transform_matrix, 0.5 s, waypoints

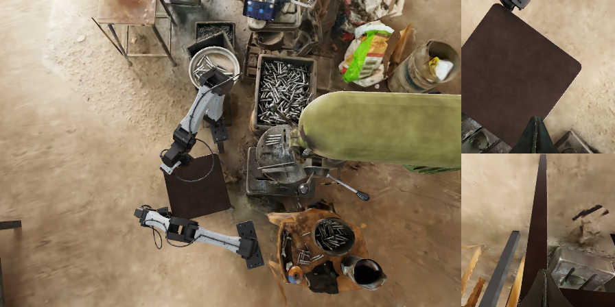R -383 -89 104, 25 -13 -96, 5 99 -12, 0. L -224 128 432, -34 -25 -91, -59 81 0, 0. Camera -40 -110 1666, 5 18 -98, 96 -26 0
right matrix: -0.968 0.046 0.246 -0.383 0.015 0.992 -0.127 -0.089 -0.250 -0.119 -0.961 0.104; gripper: 0.000
left matrix: -0.733 -0.592 -0.336 -0.224 -0.538 0.806 -0.246 0.128 0.416 0.000 -0.909 0.432; gripper: 0.000

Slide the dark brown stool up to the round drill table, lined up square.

right matrix: -0.864 -0.074 0.498 -0.310 -0.188 0.965 -0.183 -0.120 -0.467 -0.252 -0.848 0.095
left matrix: -0.733 -0.592 -0.335 -0.224 -0.539 0.806 -0.246 0.128 0.416 0.000 -0.910 0.432
